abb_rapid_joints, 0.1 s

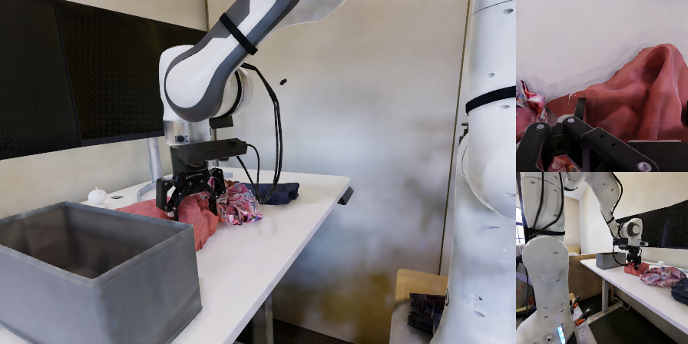R joints -2 2 5 -130 -1 132 27, 524 32 45, 0 0 -100, 37 93 0, 88. Camera 129 510 287, 44 -87 -22, -90 -44 -3
MoveAbsJ [-1.7,2.1,5.1,-129.6,-0.6,132.0,26.8], vmax, fine, tool0;
g_MoveTo 88.4;

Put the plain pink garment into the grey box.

MoveAbsJ [-1.7,2.1,5.1,-129.6,-0.6,132.0,26.2], vmax, fine, tool0;
g_MoveTo 48.5;
